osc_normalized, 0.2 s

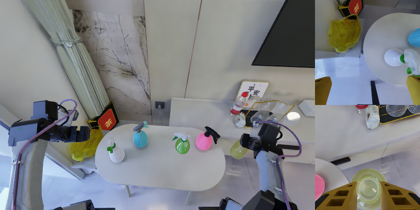R 305 -480 180, 61 -26 -75, -41 -91 -1, 23. L 272 355 311, 47 1 -88, 2 -100 -1, 93. Camera -65 -14 867, 67 0 -74, -1 -100 -1

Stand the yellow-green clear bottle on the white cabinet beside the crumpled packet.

[0.334, -0.038, -0.010, 0.003, 0.002, 0.092, 1.00, 0.000, 0.000, 0.000, 0.000, 0.000, 0.000, -1.00]
